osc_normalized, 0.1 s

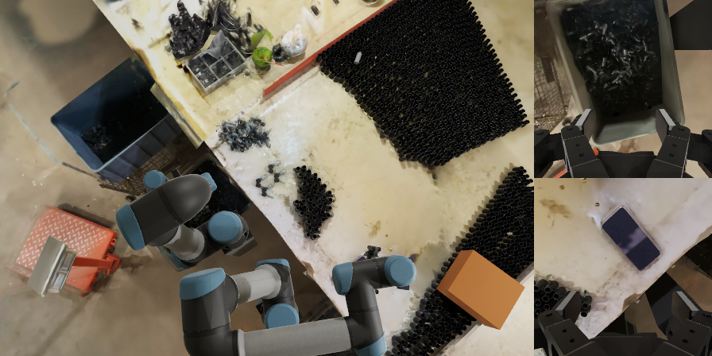R 324 -190 306, -2 -1 -100, -65 -76 2, 85. L -131 468 -37, 0 0 -100, -3 -100 0, 60. Camera 65 11 1457, 13 20 -97, 85 -53 0

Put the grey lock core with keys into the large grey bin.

[0.000, 0.000, 0.000, 0.000, 0.000, 0.000, -1.00, 0.001, 0.002, -0.002, 0.000, 0.000, 0.000, -0.41]
